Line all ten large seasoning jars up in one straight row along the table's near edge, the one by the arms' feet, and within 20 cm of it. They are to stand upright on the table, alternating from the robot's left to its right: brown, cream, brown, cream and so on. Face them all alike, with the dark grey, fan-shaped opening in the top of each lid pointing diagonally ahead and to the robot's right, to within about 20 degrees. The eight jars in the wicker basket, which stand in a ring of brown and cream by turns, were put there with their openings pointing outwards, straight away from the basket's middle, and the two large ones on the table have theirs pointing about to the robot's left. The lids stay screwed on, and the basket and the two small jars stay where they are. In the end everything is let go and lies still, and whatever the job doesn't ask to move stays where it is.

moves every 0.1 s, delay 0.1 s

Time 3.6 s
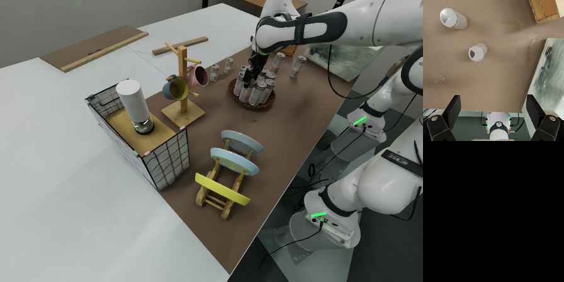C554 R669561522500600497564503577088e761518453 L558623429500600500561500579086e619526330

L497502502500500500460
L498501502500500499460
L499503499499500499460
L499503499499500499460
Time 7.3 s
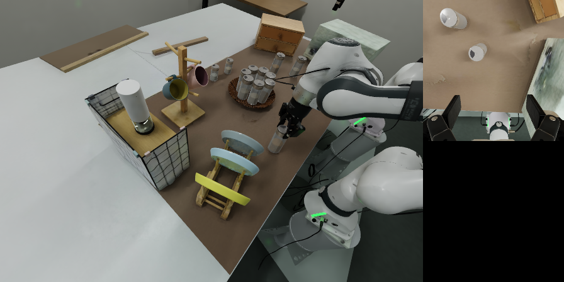C554 R669561522500600497564503577088e761518453 L584625357501600498512498401058e660524273

L503503501502504501490
L504503500502504501490
L504504500502504501490
L504504500502503501490
L504504500502503501490
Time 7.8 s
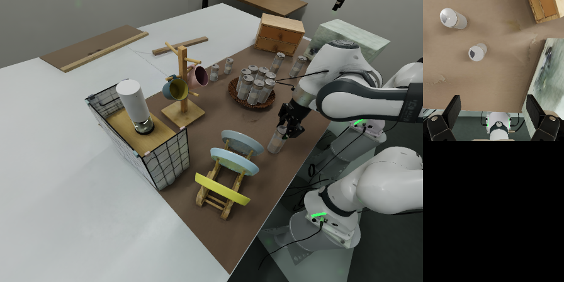C554 R669561522500600497564503577088e761518453 L583626357501600498512498401058e660524273

L504504499502503501490
L505504499502503501490
L505504499501503500490
L505504499
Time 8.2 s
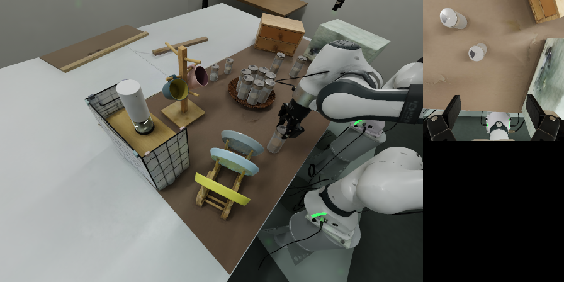C554 R669561522500600497564503577088e761518453 L583626357500600500510500401058e660524272

L504504499
L504504499
L503504499
L503503499
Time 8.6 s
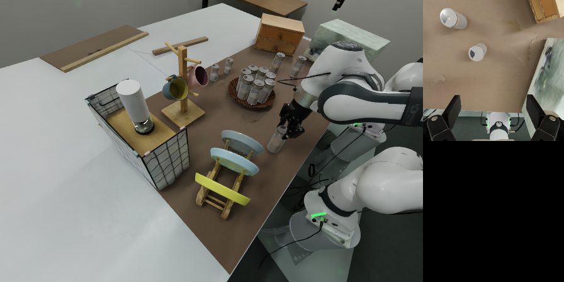C554 R669561522500600497564503577088e761518453 L584626357499600501509501400058e661525271

L503503499
L502503499
L502503499499500499530
L502503499499500499530
L502503499499500499530
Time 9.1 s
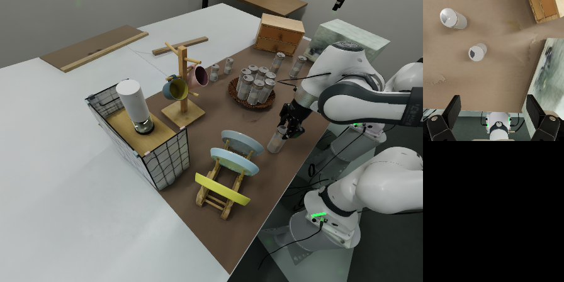C554 R669561522500600497564503577088e761518453 L584626357499600500508500400065e661525271

L501501500499499499522
L497496502500499500510
L495494503
L495494503
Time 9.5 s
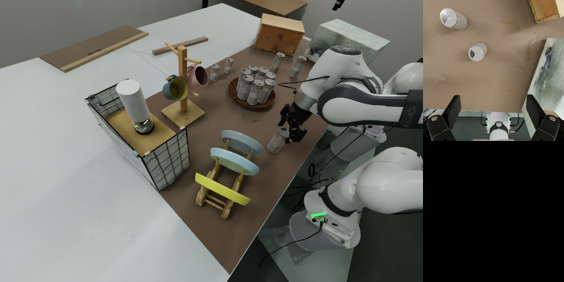C554 R669561522500600497564503577088e761518453 L585628356500600500508499400087e661525271

L496495502
L497497502
L498499500
L499500500
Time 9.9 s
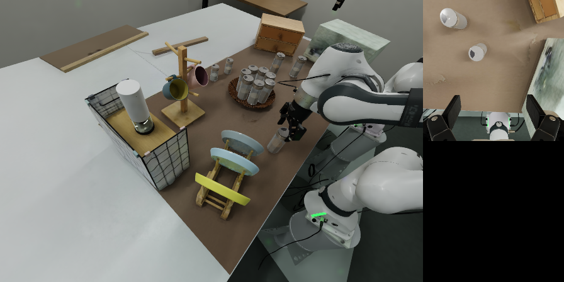C554 R669561522500600497564503577088e761518453 L584626357500600500508500400087e661525271

hold
L501492499
L501484499
L500464505
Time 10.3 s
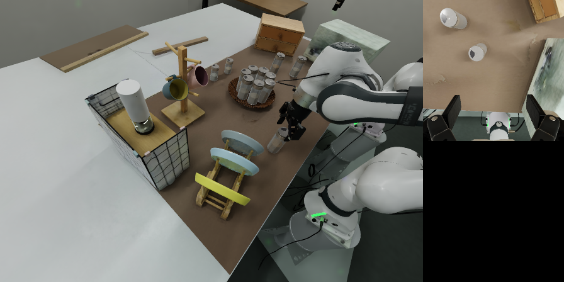C554 R669561522500600497564503577088e761518453 L584625358500600500508500400087e660524272

L500447512
L496451538
L494462562
L492480581499501499500
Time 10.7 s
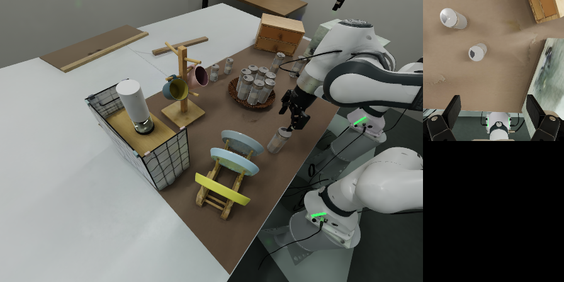C554 R669561522500600497564503577088e761518453 L581611365498600502509503400087e657523275

L488494591497501498500
L484501597497501498500
L480504600498501498500
L479503601
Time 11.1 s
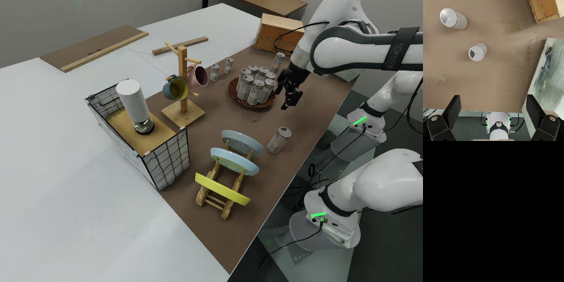C554 R669561522500600497564503577088e761518453 L577609390499600501507501400087e645518292

L479501601499501498500
L481502596
L483504591499501499500
L489507568
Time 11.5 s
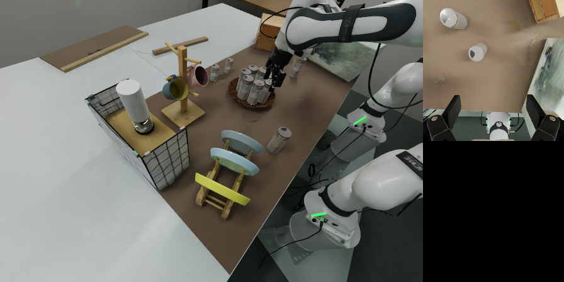C554 R669561522500600497564503577088e761518453 L571610417498600501506501400087e633519314

L494509548
L498505526
L501498512
L504493504
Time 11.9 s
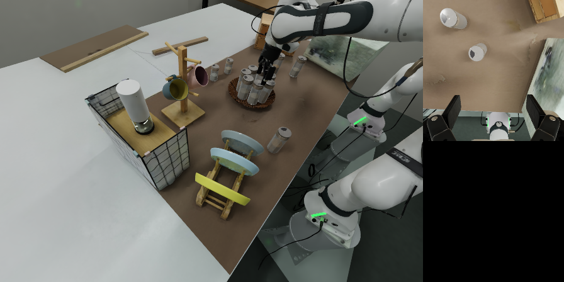C554 R669561522500600497564503577088e761518453 L568615429499600500505500400087e627523326

L506491501
L507491500
L507493499
L506494499
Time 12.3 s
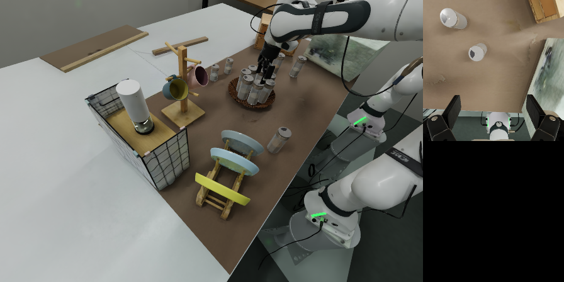C554 R669561522500600497564503577088e761518453 L568614430499600499506500400087e626523327

L505496499
L504497498
L503498498
L502498498
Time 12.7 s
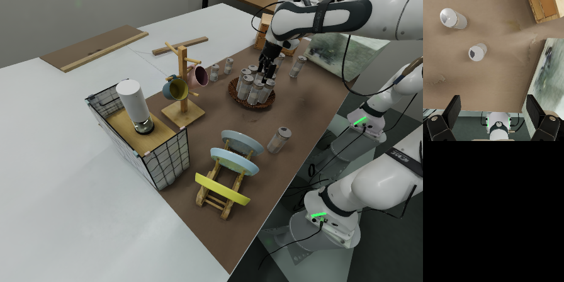C554 R669561522500600497564503577088e761518453 L569613430500600499506499400087e626523327

L501499498
L501501498
L500502498
L500502498
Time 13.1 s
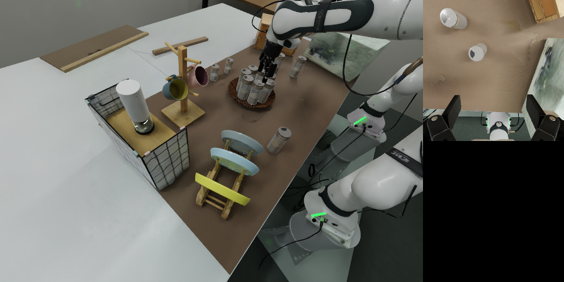C554 R669561522500600497564503577088e761518453 L569612430500600499506499400087e626523327

L500502498
hold
hold
hold
hold
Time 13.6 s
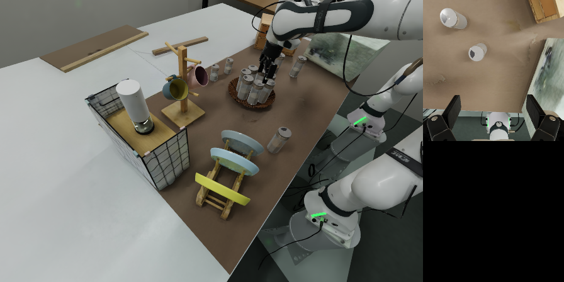C554 R669561522500600497564503577088e761518453 L569613429500600499506499400087e627523327

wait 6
L499506502
L500511503
L500525504
L499536505
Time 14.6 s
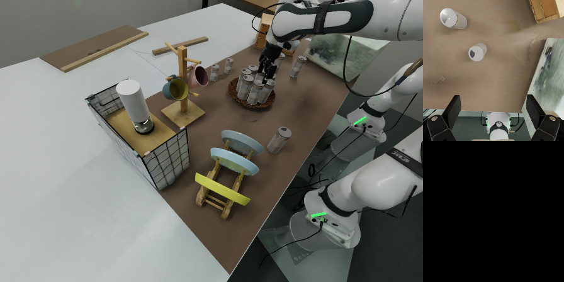C554 R669561522500600497564503577088e761518453 L569615429500600500506500400087e626523327

L499537506
L499533507
L498521507
L499511506
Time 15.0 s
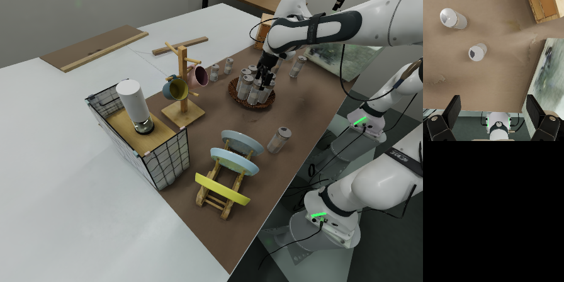C554 R669561522500600497564503577088e761518453 L569624429500600500506500400087e625524328

L499505505
L499503505
L499502505500500500460
L499502505500500500460
